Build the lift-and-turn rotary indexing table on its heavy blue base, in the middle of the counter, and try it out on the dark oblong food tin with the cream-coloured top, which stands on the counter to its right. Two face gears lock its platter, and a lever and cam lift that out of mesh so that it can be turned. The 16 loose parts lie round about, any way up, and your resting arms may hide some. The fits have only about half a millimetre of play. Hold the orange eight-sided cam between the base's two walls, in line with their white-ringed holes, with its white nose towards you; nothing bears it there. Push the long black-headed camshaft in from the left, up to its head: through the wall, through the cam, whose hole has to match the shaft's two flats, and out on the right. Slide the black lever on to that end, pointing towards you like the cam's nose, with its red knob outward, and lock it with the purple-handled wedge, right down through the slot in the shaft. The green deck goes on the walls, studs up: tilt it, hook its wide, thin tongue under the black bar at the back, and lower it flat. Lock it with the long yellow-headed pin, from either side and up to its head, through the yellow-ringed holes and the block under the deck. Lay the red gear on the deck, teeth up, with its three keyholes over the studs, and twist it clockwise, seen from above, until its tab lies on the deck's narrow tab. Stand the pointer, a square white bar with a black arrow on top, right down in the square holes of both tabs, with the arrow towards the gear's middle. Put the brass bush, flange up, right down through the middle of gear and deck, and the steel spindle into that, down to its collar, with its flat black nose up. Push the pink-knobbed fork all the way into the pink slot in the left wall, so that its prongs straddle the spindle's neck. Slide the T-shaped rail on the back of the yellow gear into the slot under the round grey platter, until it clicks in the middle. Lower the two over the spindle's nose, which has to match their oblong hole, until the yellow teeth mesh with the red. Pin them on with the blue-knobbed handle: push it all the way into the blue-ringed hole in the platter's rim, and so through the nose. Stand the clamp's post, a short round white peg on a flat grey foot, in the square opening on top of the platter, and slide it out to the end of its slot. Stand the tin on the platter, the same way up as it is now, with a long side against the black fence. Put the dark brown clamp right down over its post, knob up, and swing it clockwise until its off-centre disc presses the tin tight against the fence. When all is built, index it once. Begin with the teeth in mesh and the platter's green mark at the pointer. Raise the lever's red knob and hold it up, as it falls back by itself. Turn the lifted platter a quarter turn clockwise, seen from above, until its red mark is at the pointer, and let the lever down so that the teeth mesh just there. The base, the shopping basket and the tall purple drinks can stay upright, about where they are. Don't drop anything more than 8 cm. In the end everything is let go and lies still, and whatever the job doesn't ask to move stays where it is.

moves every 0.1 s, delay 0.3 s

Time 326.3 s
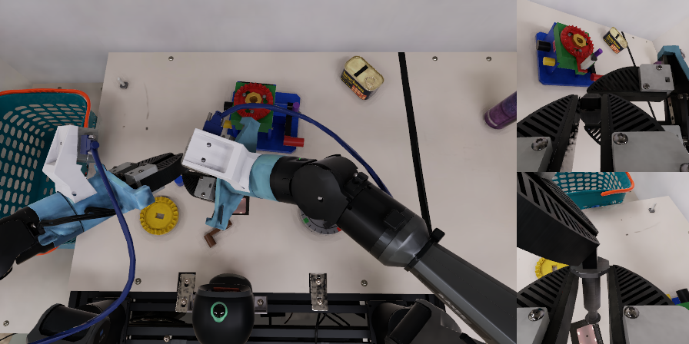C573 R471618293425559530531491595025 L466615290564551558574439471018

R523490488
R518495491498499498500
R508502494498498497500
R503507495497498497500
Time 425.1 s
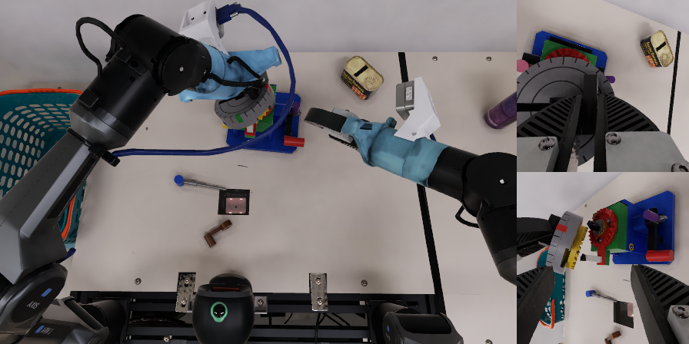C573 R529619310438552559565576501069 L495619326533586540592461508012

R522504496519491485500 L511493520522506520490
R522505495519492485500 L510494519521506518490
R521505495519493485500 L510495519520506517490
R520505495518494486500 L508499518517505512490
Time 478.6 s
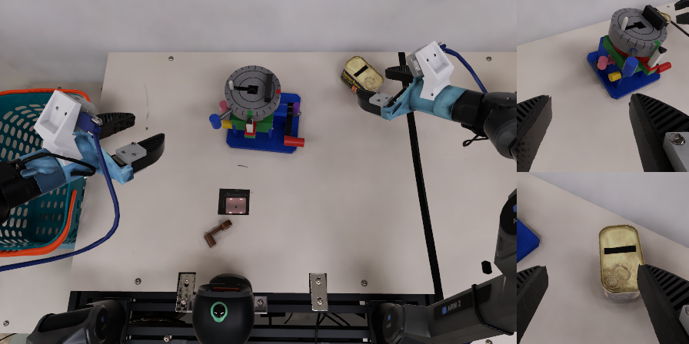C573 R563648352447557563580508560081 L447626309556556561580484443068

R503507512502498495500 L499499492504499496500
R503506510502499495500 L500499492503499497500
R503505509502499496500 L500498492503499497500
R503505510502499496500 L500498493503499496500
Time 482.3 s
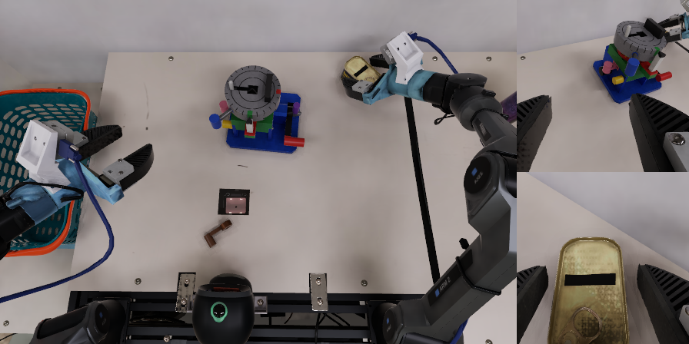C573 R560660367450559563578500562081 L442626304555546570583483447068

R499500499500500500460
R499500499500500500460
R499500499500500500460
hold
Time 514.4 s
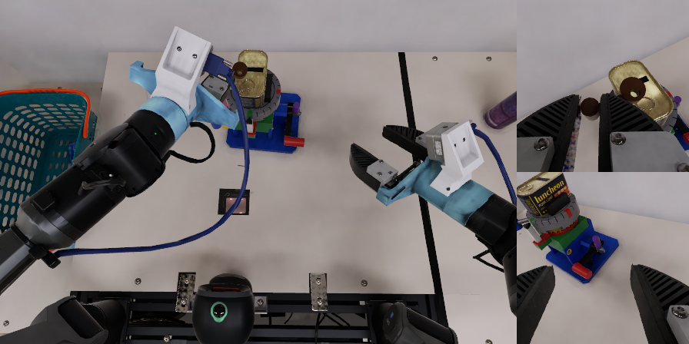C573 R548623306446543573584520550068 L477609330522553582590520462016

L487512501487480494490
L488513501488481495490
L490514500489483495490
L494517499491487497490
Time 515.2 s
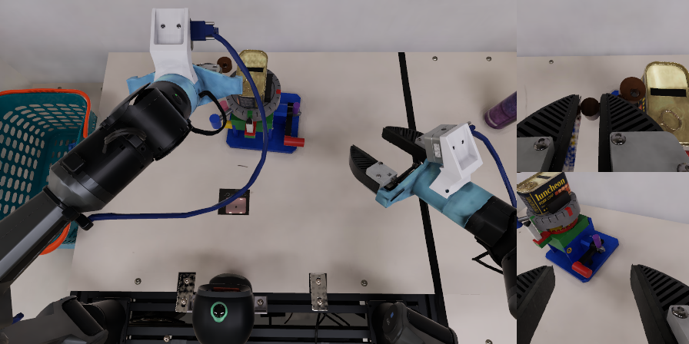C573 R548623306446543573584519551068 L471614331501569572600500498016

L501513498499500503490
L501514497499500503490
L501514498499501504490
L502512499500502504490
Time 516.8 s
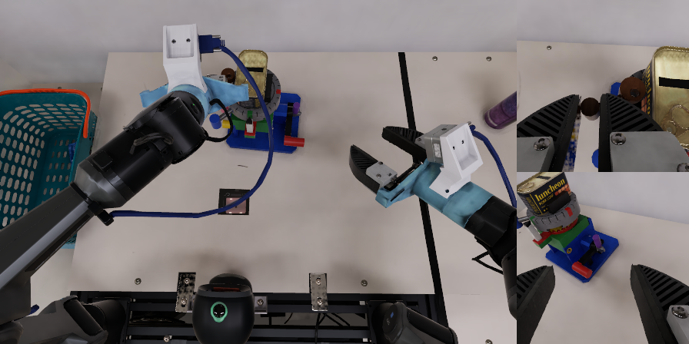C573 R548623306446543573584519551069 L473622330498572569600499503016

L501506500
L501506500
L501504500
L498500501501500500490
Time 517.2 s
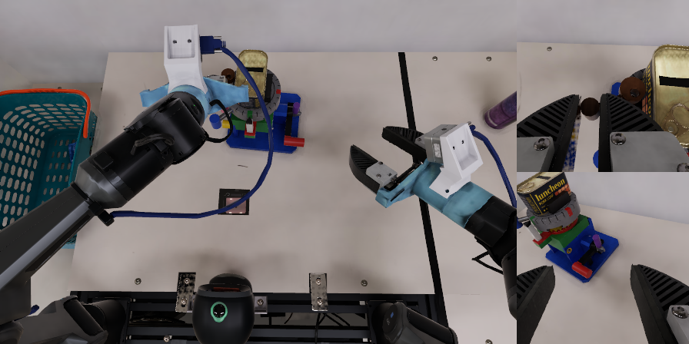C573 R548623306446543573584519551069 L472623331498572569600501502016

L495497502
L495496502501501500490
L497498501
L499501500500500499490
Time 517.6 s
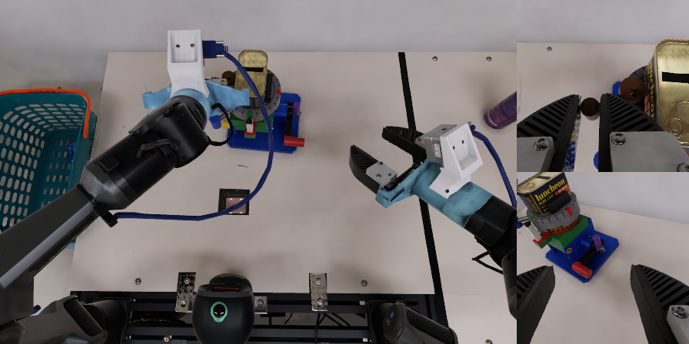C573 R548623306446543573584519551069 L473624331497571570600502502016

L500502500
L499501500
hold
L497500501
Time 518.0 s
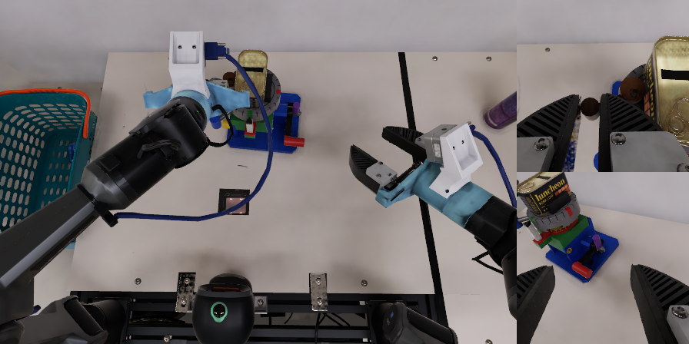C573 R548623306446543573584519551069 L473625331498571570600503499016

L498499501
L498499501
L498499500
hold
hold
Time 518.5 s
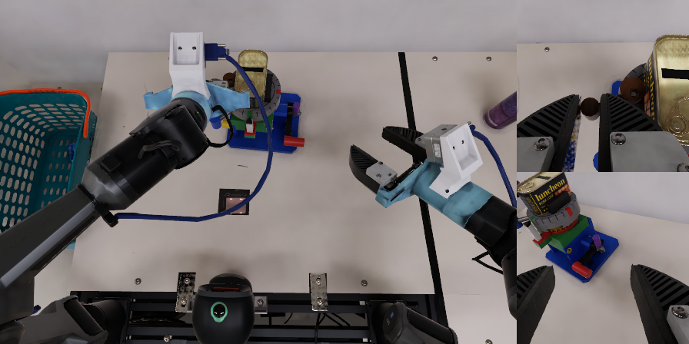C573 R548623306446543573584519551069 L473626331498571570600503500016

L498499501500502499490
L496499501500505498490
L497502501500508498490
L498503502500509498490
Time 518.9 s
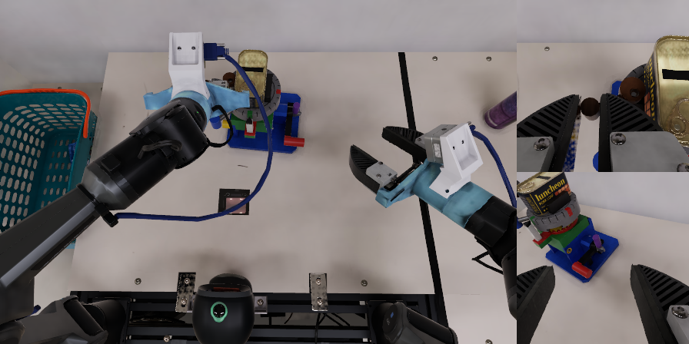C573 R548623306446543573584519551069 L473626331498571570600502500016

L498505502500509499490
L498506502500509500490
L499507501500506500490
L500507501499503501490
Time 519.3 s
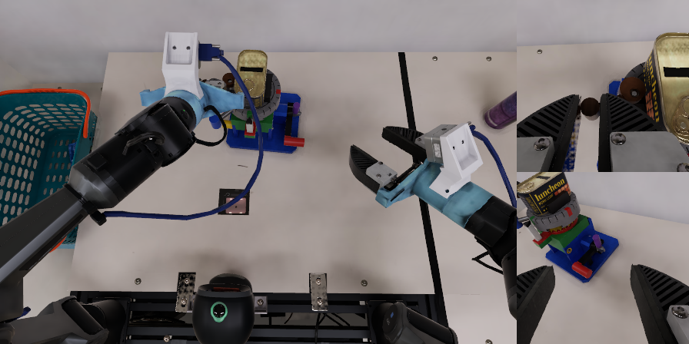C573 R548623306446543573584519551069 L472627332506571570600500492016

L500504500
L500502499
L500502499
L500502499
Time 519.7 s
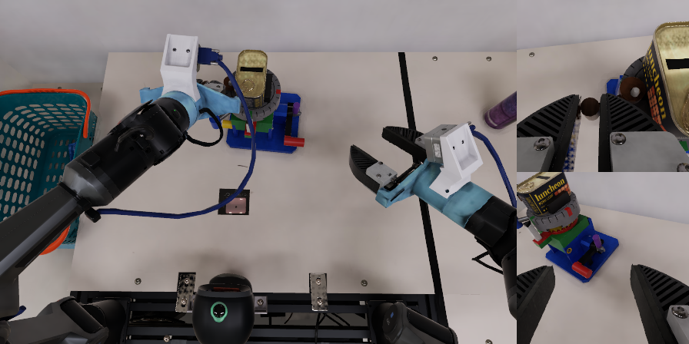C573 R548623306446543573584519551069 L472629333510571570599500486016

L500503500
L500502499
L500502499
L500502500
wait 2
L500500500500499500514
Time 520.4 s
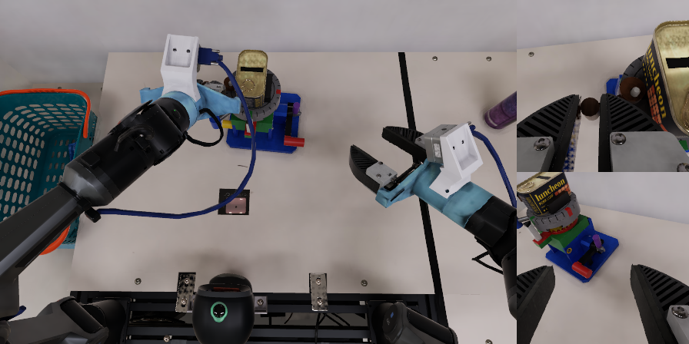C573 R548623306446543573584519551069 L472629333510571569599500485016

L499499500500500500514
L499499500500500500512
hold
hold
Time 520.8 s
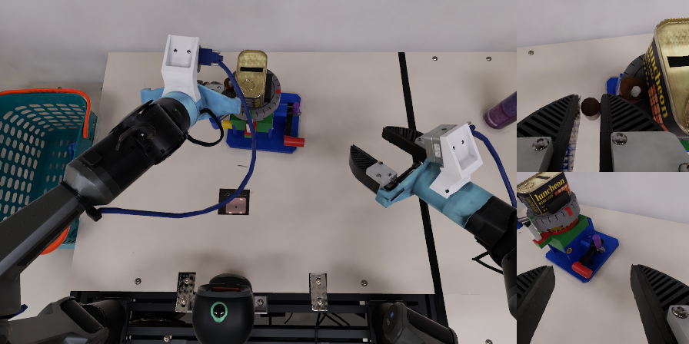C573 R548623306446543573584519551069 L472630333510572569599500486022

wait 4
L499493493
L498487486
L497483482
L498483480
L501498484496498500500
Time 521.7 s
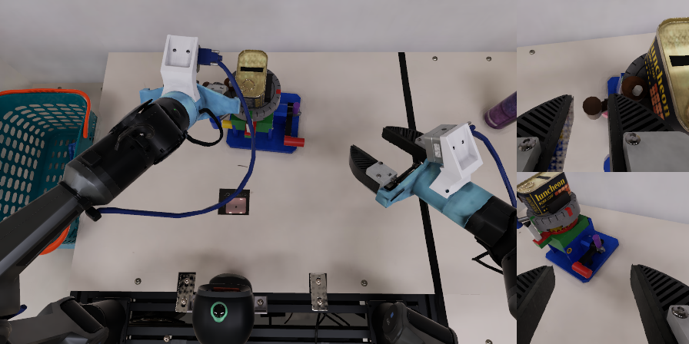C573 R548623306446543573584519551069 L471629332509572569599500486029

L503510489493495500500
L504515492491494500500
L505513495493495499500
L504512497496498500500
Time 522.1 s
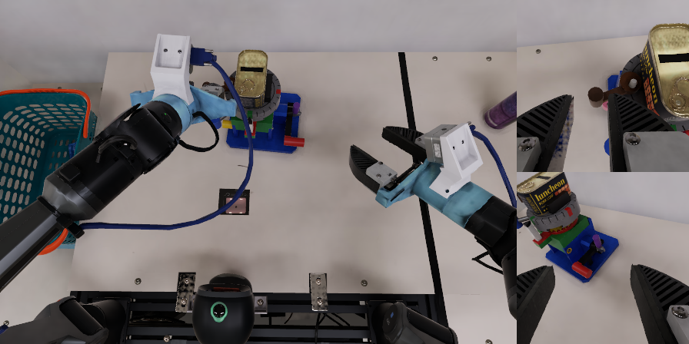C573 R548623306446543573584519551069 L471624328509573568599500488029

L503511498
L502512499500501501500
L502514499
L502515500
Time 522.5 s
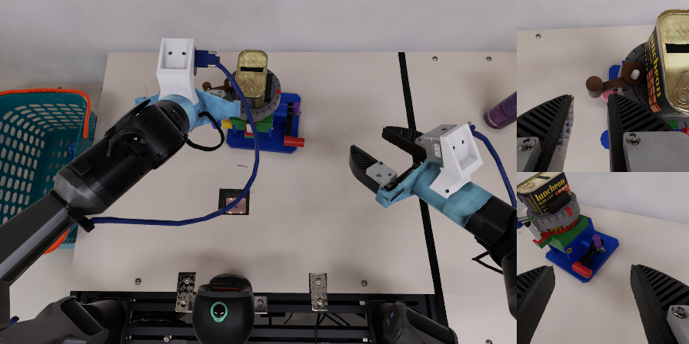C573 R548623306446543573584519551069 L471627327506576564600499492029

L502510500
L502506500
L502505500
L502505500
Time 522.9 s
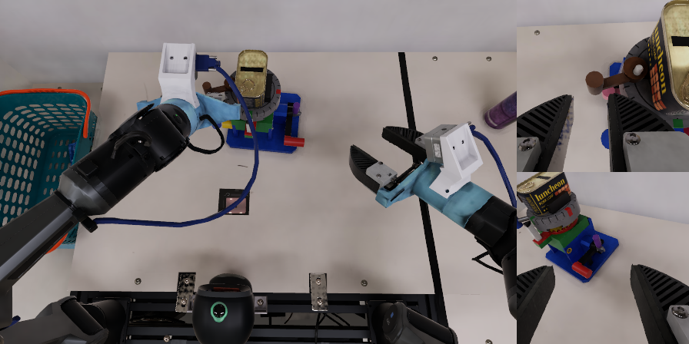C573 R548623306446543573584519551069 L471629326505577564600499493029

L502505500
L502505500
L502504500
L502503500
L501502500
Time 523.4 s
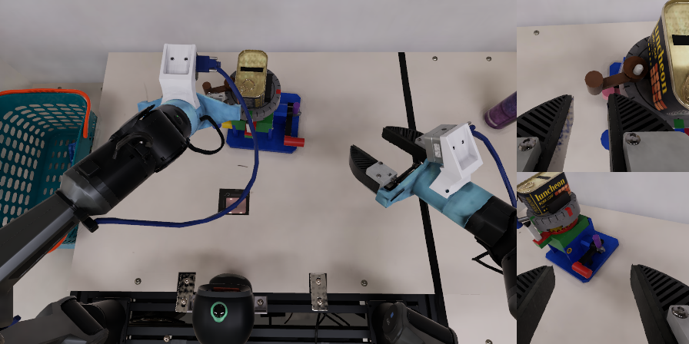C573 R548623306446543573584519551069 L471630327506577564600499492029

hold
hold
hold
hold
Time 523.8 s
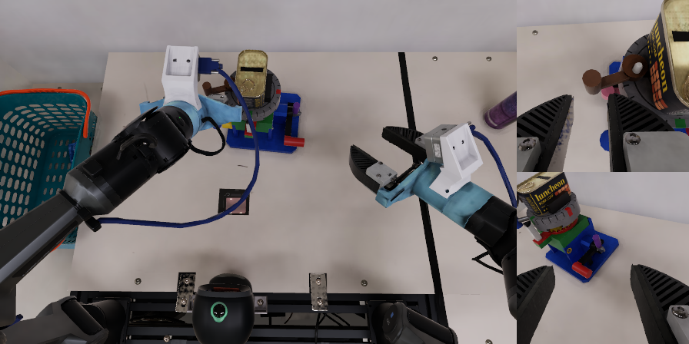C573 R548623306446543573584519551069 L471631327506577564600500492029

L500500500501500501480
L500500500501500501480
L500500500500500500488
hold
hold
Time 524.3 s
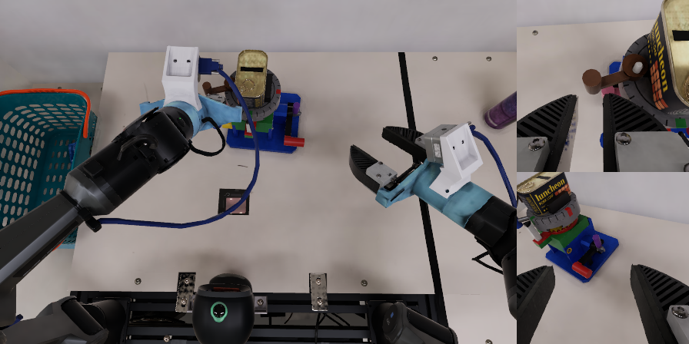C573 R548623306446543573584519551069 L471631327505576564600500491015

hold
hold
hold
hold
L501498502501501501500
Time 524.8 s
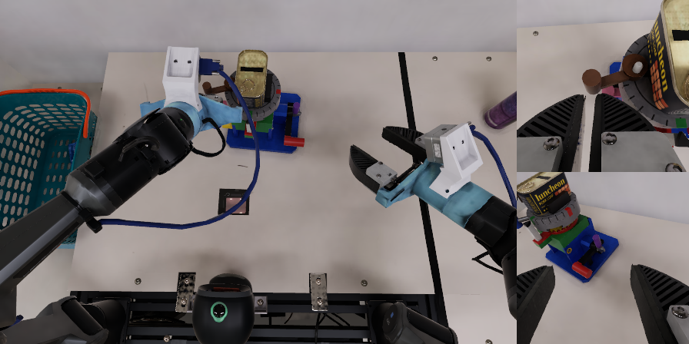C573 R548623306446543573584519551069 L471631327505576565600501491008

L502496505502502502500
L503494507502502502500
L503493507503502502500
L499493506502504500500
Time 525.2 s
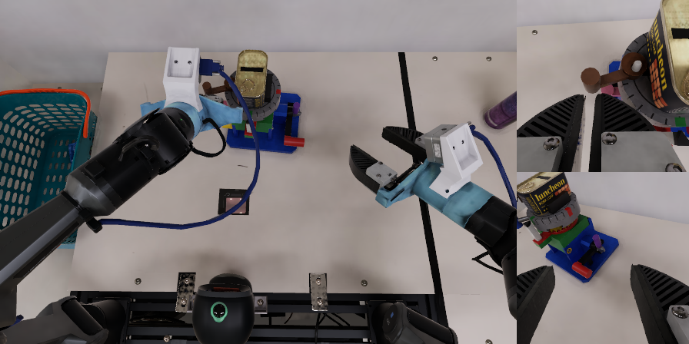C573 R548623306446543573584519551069 L472631326505576564600501491008

L495495505501506499500
L495495504501506499500
L495495504501507499500
L495494505501509499500
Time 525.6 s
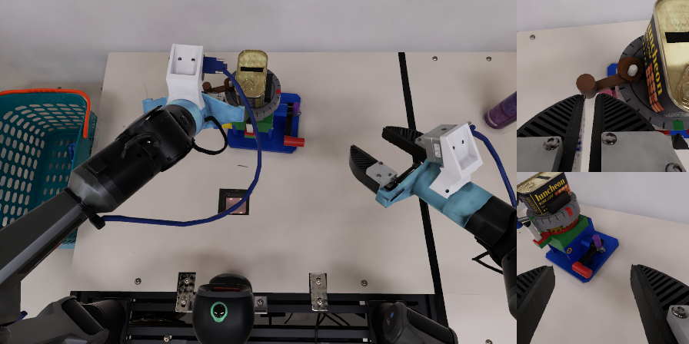C573 R548623306446543573584519551069 L472631328507576565599502488008

L497493503502508499500
L499494504502507499500
L500495505502506499500
L501495506502507500500
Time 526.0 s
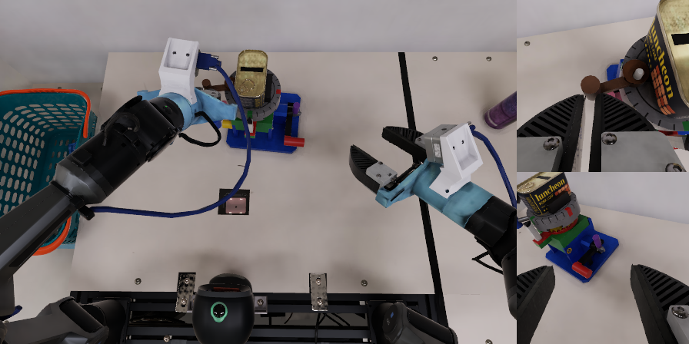C573 R548623306446543573584519551069 L471631330511576564598502481008

L501495505501505500500
L501495506501507499500
L500495509502509499500
L500495510502511499500
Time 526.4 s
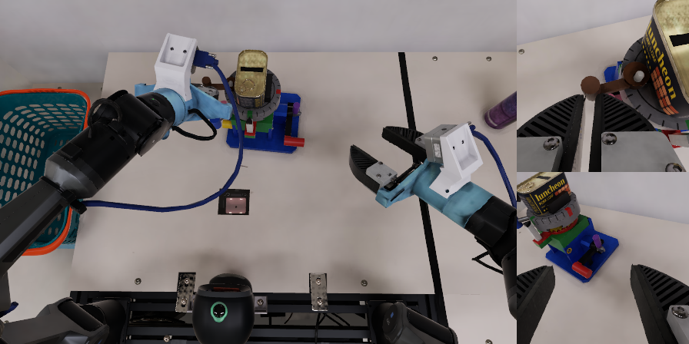C573 R548623306446543573584519551069 L470631332517576563596501473008

L501494511502512500500
L502495509501512500500
L502497507500513500500
L502498506500513500500
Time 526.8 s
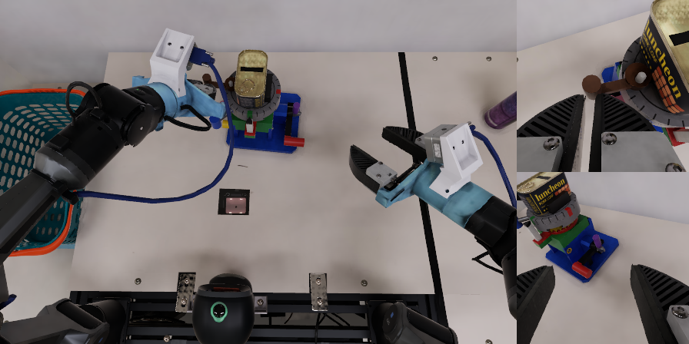C573 R548623306446543573584519551069 L470631334523576561593501463008

L503498505500513500500
L504497505500513500500
L504497506500513500500
L504497505500513500500
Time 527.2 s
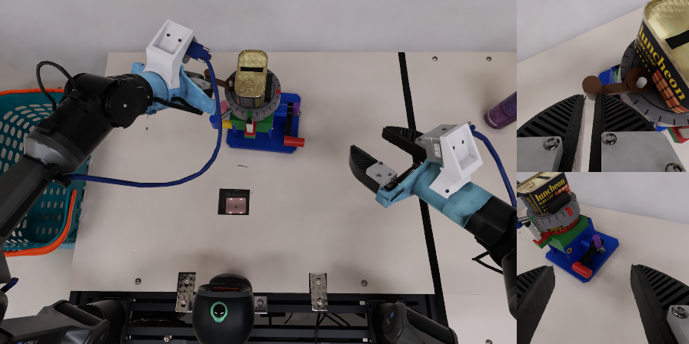C573 R548623306446543573584519551069 L470631337532576557586502450008

L505497505500513500500
L506497504500513500500
L506497504499513500500
L506497503499513499500
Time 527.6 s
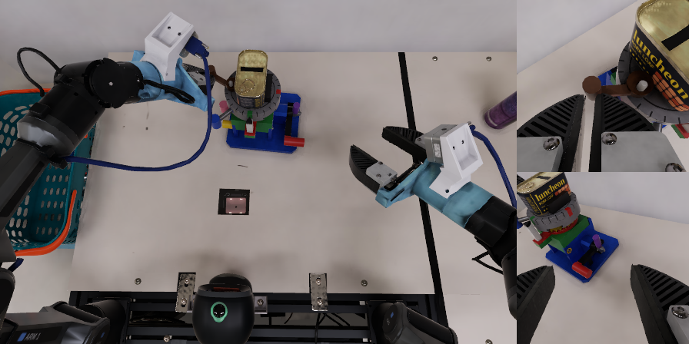C573 R548623306446543573584519551069 L471631340539575552579502438008

L506497503499513499500
L507497503500513499500
L507497502500514499500
L508497502500514500500
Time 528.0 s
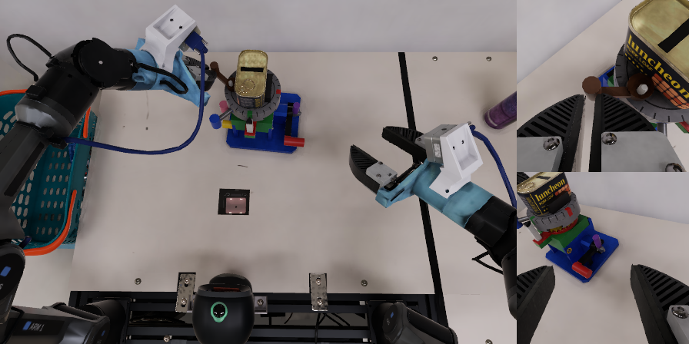C573 R548623306446543573584519551069 L472631342545576547571502429008

L508496501500514500500
L509496501499513499500
L508496500499513499500
L509497501499509499500
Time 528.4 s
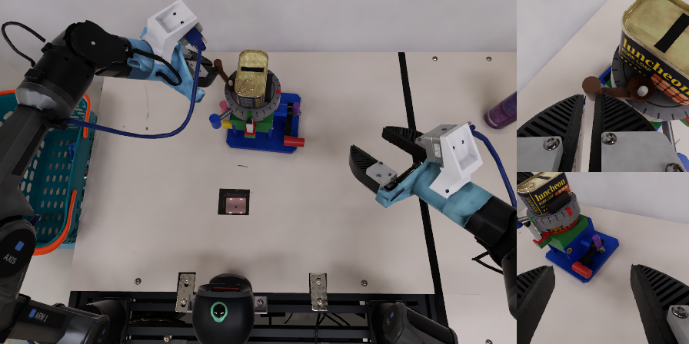C573 R548623306446543573584519551069 L474630345552575540558503419008

L510497501500504500500
L510497502
L511497502
L513497502
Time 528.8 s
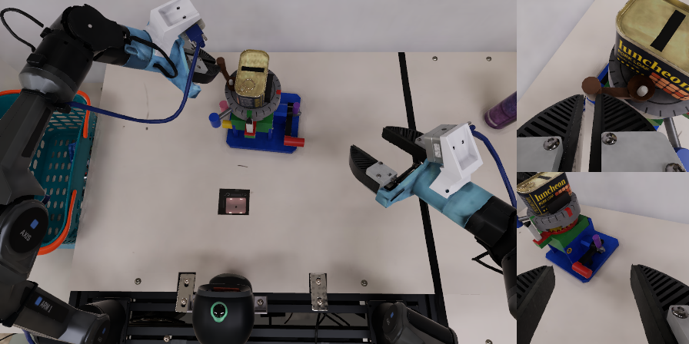C573 R548623306446543573584519551069 L475631346556576534549503413008

L513497501
L515497501
L517497501
L517498501
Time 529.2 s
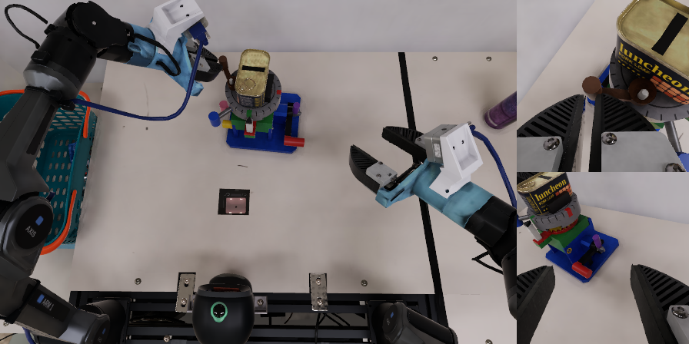C573 R548623306446543573584519551069 L476630347555576534549503413008

L519498501
L521498502
L500500500500500500500
L500500500
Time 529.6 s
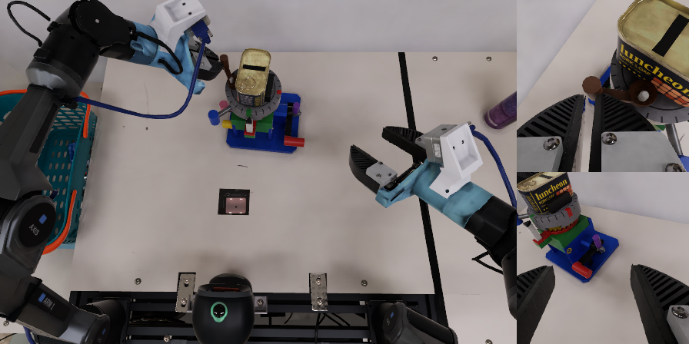C573 R548623306446543573584519551069 L476630348554577534549504413008

hold
L502500500
R495504503494496496500 L495493493501499498517
R491508505489491493500 L489486486502499497517
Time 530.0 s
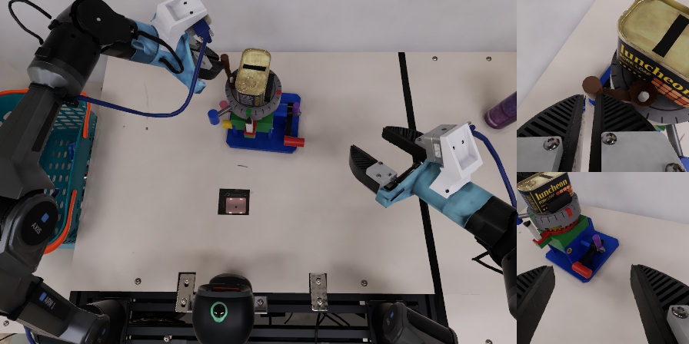C573 R548623306446543573584519551069 L476630348554577534548504413008

R489512506485489488494 L488481475503498494529
R491517505484489485494 L489475467506497491520
R493518503486490483490 L492480460507495490517
R495517503488491482493 L495486457507494491507
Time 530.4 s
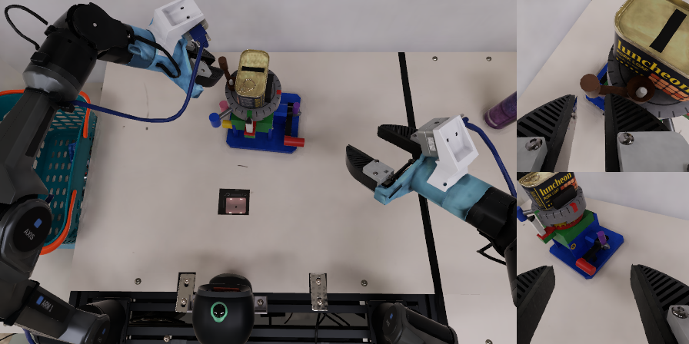C573 R545623306443549566581519555068 L475630345555577534549503413028

R498513504492495485500 L497490468505496493500
R499512504494496485493 L497498470504495495500
R498512505495495484494 L496505468503495495500
R499510506496496485500 L496507471502495496500
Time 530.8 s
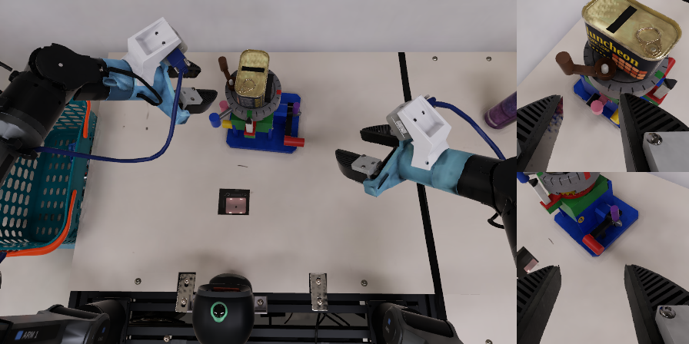C573 R541628306444566551576516563057 L472626334559570540554503416048

R499510507497496485493 L498514473500496497500
R498510509498497484493 L499520475499496498500
R497509509499497484500 L499524475498496498500
R496511511501496481492 L501514482
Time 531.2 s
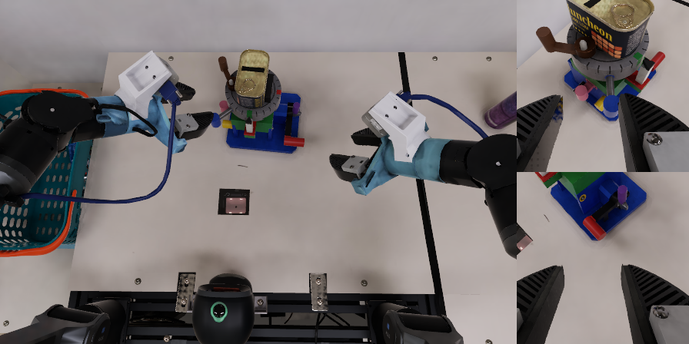C573 R538632306453579540572508569050 L469629323559566546559503419048

R495512512502496479493 L502503491
R493513513504495477489 L503495496
R492512514506495476493 L503494497
R491511515508495477494 L503494496
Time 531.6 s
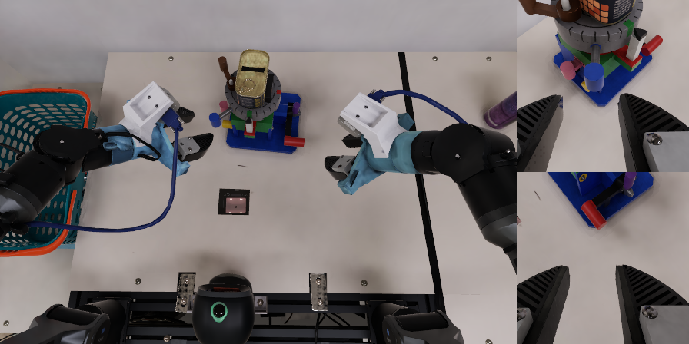C573 R535636306466588534568498573040 L468637316558567547563500422048

R490510516511495478500 L503495496
R489510517513494479500 L503496497
R487510517515493480500 L503498497
R486511515515492481500 L502499498
